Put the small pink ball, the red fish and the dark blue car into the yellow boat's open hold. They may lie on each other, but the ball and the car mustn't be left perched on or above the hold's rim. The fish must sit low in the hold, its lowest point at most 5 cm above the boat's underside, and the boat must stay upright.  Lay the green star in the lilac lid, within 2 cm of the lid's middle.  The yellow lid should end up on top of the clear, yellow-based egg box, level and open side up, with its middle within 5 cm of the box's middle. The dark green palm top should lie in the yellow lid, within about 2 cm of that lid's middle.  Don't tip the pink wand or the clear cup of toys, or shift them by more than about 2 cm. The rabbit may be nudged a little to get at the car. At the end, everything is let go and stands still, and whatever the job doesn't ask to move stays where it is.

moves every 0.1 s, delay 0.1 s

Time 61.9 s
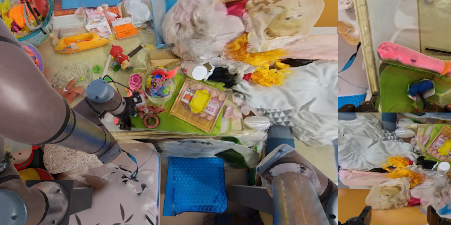C572 R623583327501587550400503498087 L463726315521598498510500599061

L499500496
L499500496
L500500496
L500500496
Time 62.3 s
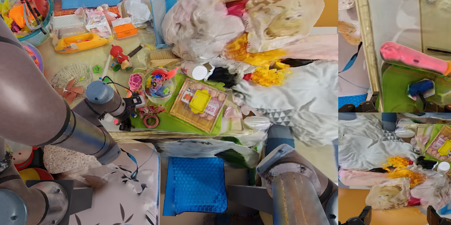C572 R623583327501587550400503498087 L463726314521598498510500599061

L500500497
hold
hold
hold
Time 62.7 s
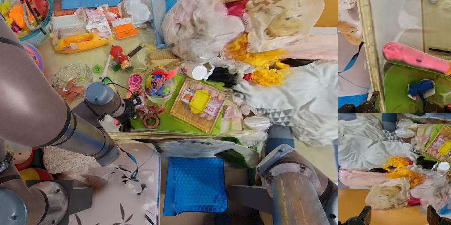C572 R623583327501587550400503498087 L463726314521598498510500599061

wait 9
L500497500
L500493500
L500493504500495501500
L499494508500491502500
L499496512500486504500
L499497512500488503500
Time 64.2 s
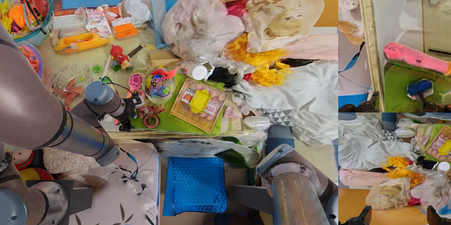C572 R623583327501587550400503498087 L462724314519598498506500600061

L499498513500486504500
L499499514500486504500
L499499515500484504500
L499499513500486503500
